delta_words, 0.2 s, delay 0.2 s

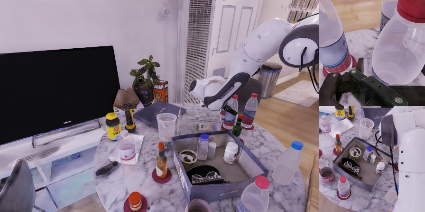R 445 476 845, 80 57 20, 25 -1 -97, 88. Camera 600, -1 46 89, 100 2 0

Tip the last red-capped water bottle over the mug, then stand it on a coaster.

R left 47 up 36 near 21 tipnear 2 cw 1
